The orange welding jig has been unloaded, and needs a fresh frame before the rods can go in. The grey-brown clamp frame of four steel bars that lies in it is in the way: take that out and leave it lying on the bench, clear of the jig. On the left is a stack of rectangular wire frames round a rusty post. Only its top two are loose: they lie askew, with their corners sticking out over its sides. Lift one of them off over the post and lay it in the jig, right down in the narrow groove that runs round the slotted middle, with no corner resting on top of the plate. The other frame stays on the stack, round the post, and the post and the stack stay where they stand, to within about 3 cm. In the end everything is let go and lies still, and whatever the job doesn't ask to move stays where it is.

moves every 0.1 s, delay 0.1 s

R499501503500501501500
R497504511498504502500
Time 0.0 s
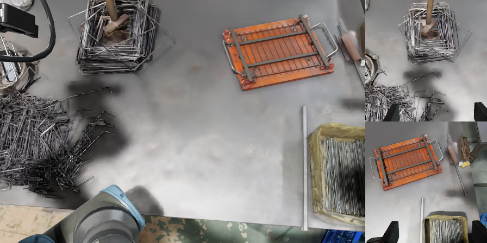C566 R587592320506588547599500488087 L417593336506588547600498491088

R494509524497508504500
R491515537495513506500
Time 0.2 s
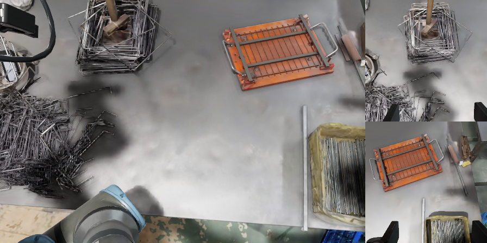C566 R586593322506589546599501485087 L417593336506588547600498491088

R489522547494517508500
R488530556492520510500
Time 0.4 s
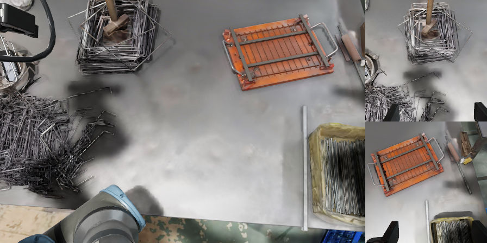C566 R584596330506590543597505477087 L417593336506588547600498491088

R487540563491523510500
R486550568490525510500
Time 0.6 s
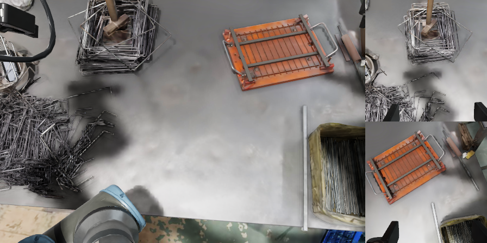C566 R582602340505593537593509464087 L417593336506588547600498491088

R486560569490528510500
R487569568489529509500
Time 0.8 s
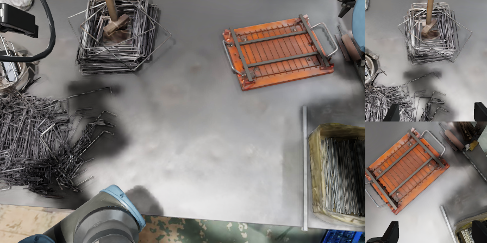C566 R579611353505595530585512448087 L417593336506588547600498491088

R488578565489530508500
R490584560489529507500
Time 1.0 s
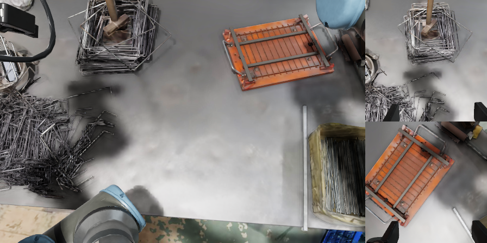C566 R577624365504597523572513432087 L417593336506588547600498491088

R492588553490529507500
R494588545490527505500
